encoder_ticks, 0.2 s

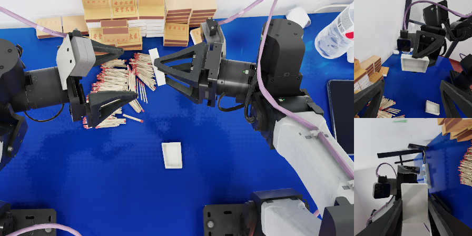R joints 4 70 25 13 -71 65, 240 -52 195, 20 96 -17, -14 -15 -98, 31. L joints -15 73 16 44 61 -3, 231 14 193, 23 -97 -11, -94 -25 24, 79. Camera -2 0 852, 24 -10 -97, -3 -99 10
2098,2844,2327,2195,1240,2786,31,1873,2880,2234,2546,2738,2019,79

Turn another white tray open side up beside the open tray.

2130,2836,2269,2466,1249,3044,25,1870,2924,2215,2750,2751,1935,80
